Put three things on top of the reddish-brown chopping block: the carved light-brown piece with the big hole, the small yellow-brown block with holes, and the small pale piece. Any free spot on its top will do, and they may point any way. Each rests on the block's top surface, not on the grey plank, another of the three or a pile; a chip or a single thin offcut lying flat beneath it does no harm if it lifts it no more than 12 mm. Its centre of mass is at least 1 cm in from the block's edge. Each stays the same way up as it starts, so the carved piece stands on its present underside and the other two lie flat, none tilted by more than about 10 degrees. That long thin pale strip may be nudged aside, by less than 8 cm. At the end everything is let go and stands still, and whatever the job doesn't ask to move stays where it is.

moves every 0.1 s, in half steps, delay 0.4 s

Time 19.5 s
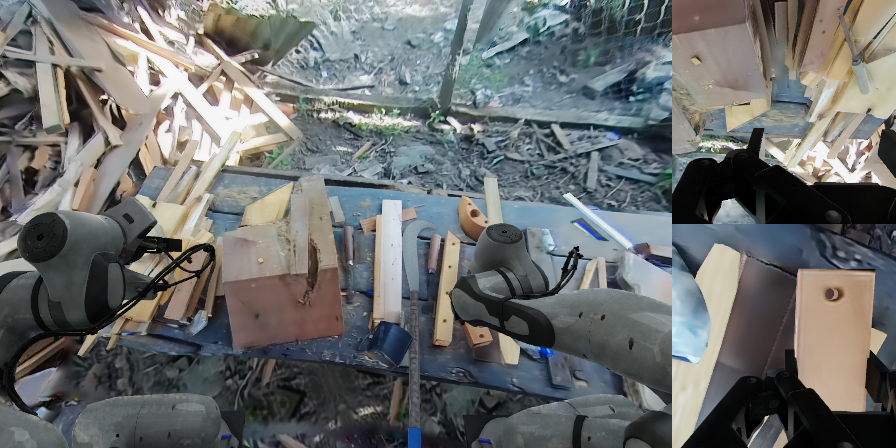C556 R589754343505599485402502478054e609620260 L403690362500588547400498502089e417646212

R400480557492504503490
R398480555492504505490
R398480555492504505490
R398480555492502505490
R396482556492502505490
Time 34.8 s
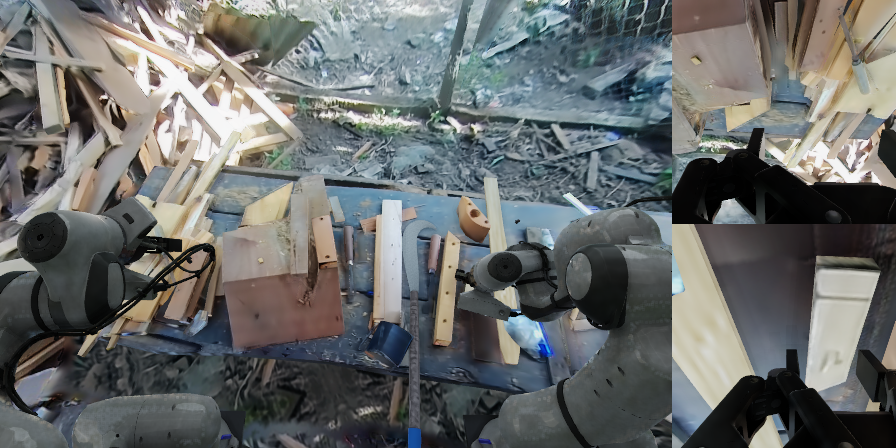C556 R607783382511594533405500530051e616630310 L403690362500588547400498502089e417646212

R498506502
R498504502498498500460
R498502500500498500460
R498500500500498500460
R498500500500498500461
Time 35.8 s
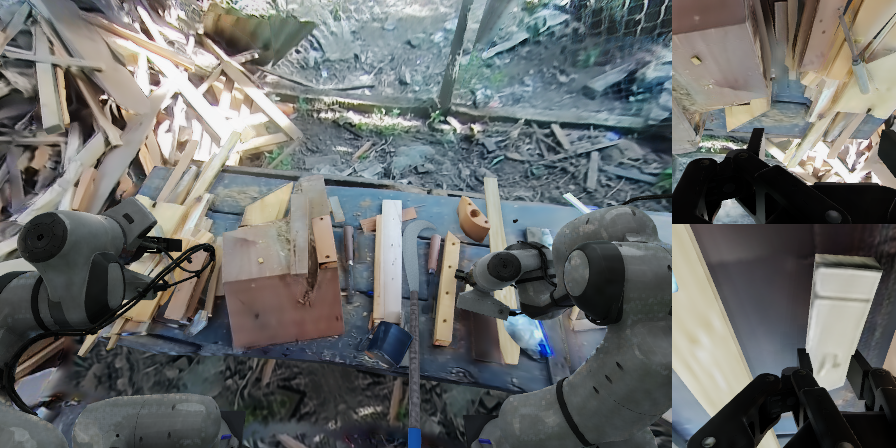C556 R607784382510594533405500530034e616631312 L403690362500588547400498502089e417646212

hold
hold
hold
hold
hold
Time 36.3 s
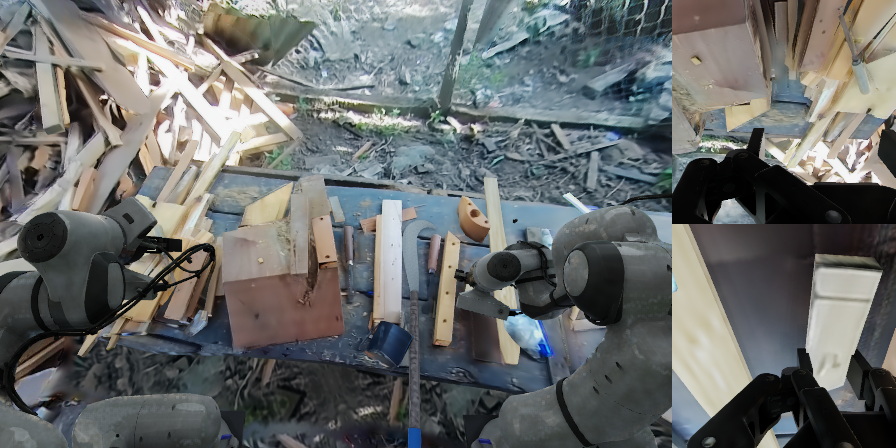C556 R607784382510594533404500530034e616631311 L403690362500588547400498502089e417646212

hold
R500476500
R500454500
R502426498
R503402490
R501388480
R494384472502496496490
R475392466500494494490
R465404460497492492490
R449424458497492490490
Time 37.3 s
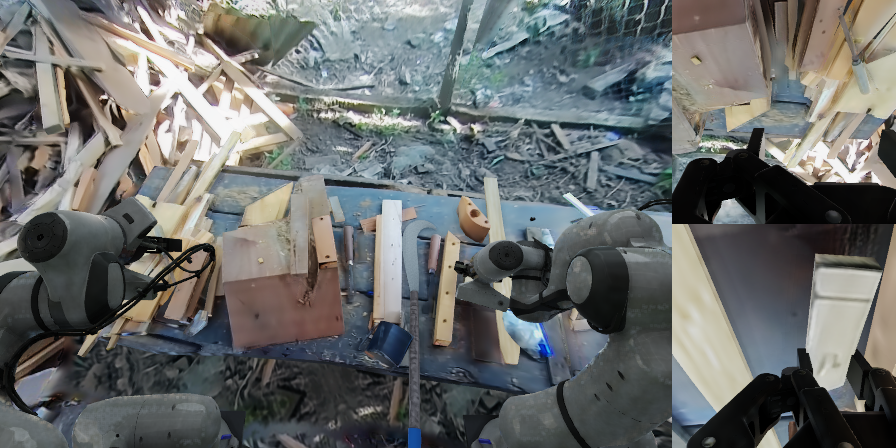C556 R605776387508594532405498531034e614628305 L403690362500588547400498502089e417646212

R439440458495490490490
R433452463495490492490
R432458469495492492490
R432462473496492494490
R430462477496492494490
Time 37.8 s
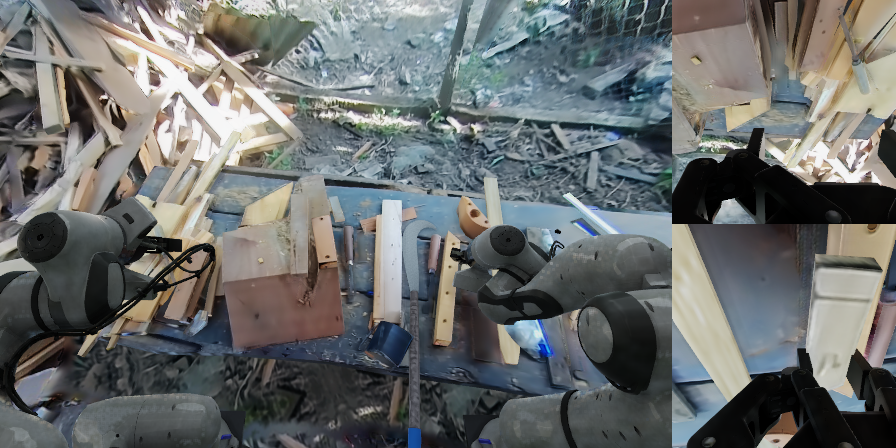C556 R595759387507593535404497528034e608621288 L403690362500588547400498502089e417646212

R430462481496492494490
R429460485495492492490
R429460487495492492490
R427460489496494494490
R427460489496494494490
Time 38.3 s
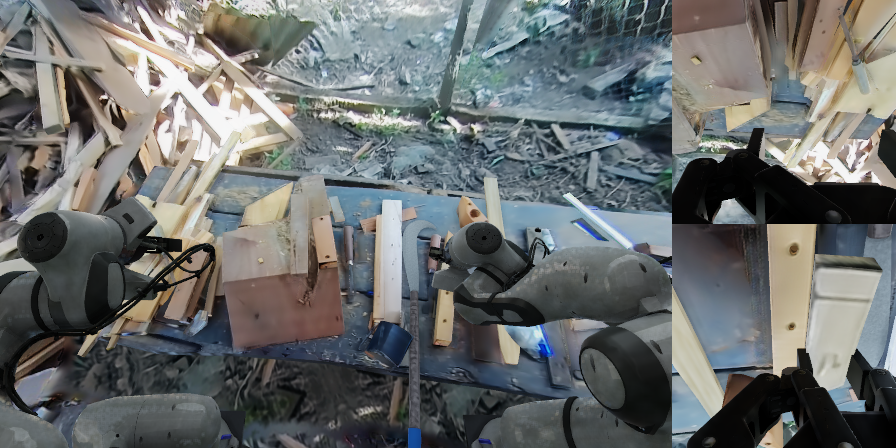C556 R579753385505593535403497523034e605620281 L403690362500588547400498502089e417646212

R427462489496496494490
R427462489496496494490
R425464489496496494490
R423466489494496496490
R423468491494496496490
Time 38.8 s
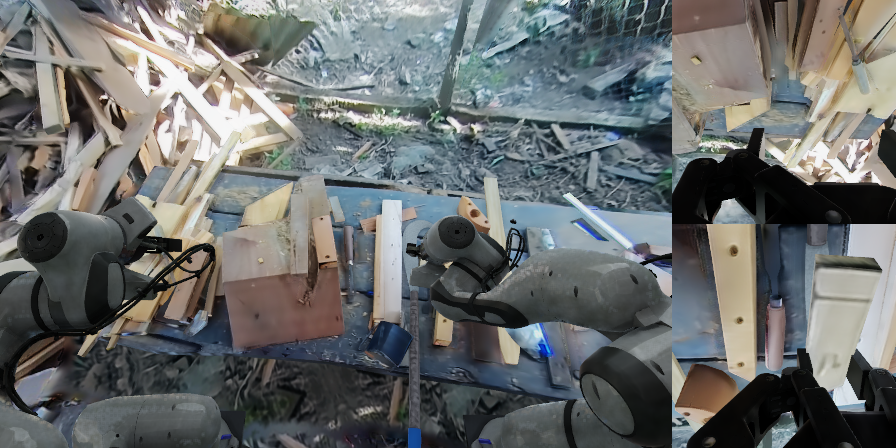C556 R562746385504593536401498517034e603620278 L403690362500588547400498502089e417646212

R421472492494496496490
R419474494494496496490
R417480494492496497490
R415482494492496497490
R414484496492498497490
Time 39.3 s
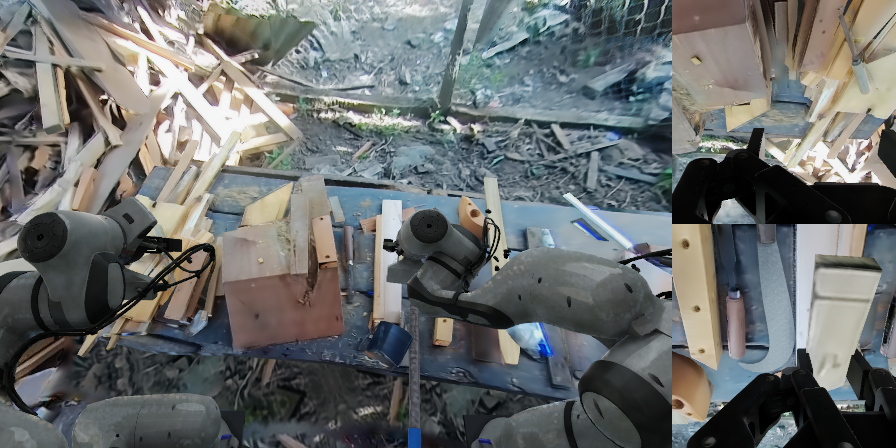C556 R546738385503593537401498512034e601620278 L403690362500588547400498502089e417646212

R414486496492498497490
R414488498492496495490
R414488498494496494490
R412490500494494494490
R412492502496494494490
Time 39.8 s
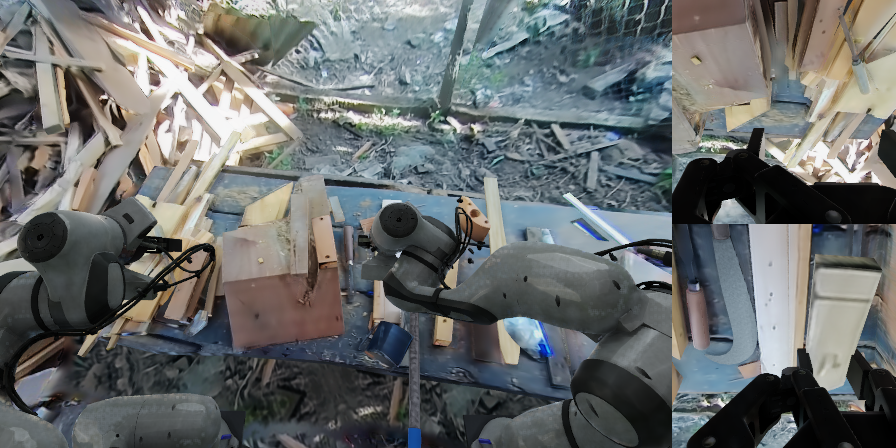C556 R529733385501593537400498508034e598621282 L403690362500588547400498502089e417646212

R414494504496494494490
R414496506495494492490
R412498506495496492490
R410500506495496492490
R408502507498494494490
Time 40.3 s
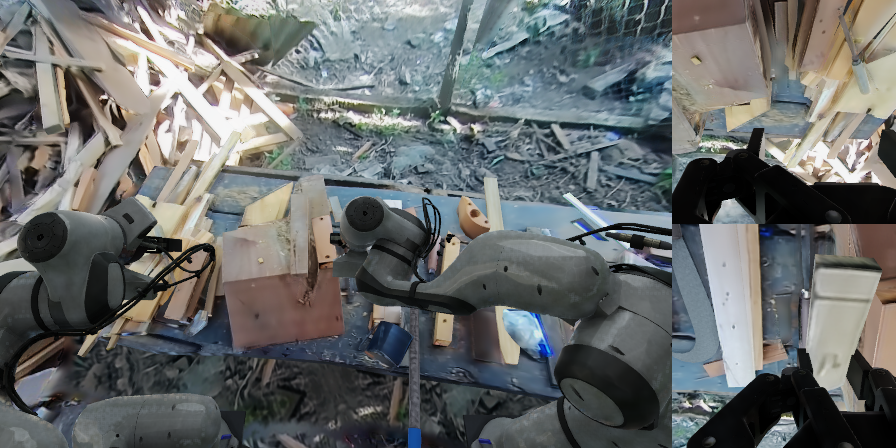C556 R512730385498593536400497503034e593623289 L403690362500588547400498502089e417646212

R408504507498494494490
R410504506498494494490
R410504506496494494490
R408504507496494494490
R408504507498496494490
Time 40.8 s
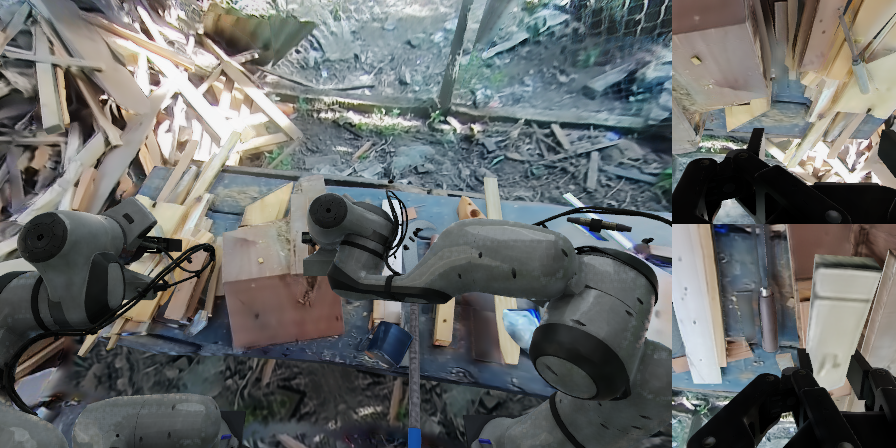C556 R494729385497593536400497499034e587628298 L403690362500588547400498502089e417646212

R406504509498496494490
R406504509498496494490
R407502511498494494490
R407502511498494494490
R409502513498494494490
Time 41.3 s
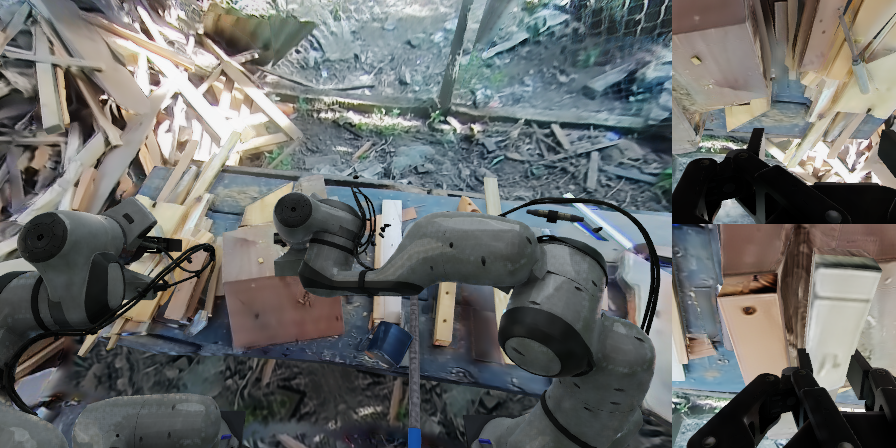C556 R476729385496594535400497494034e579635306 L403690362500588547400498502089e417646212

R407502513498494494490
R407502515500494494490
R407502515499492492490
R407508515497490492490
R407516515498490494490
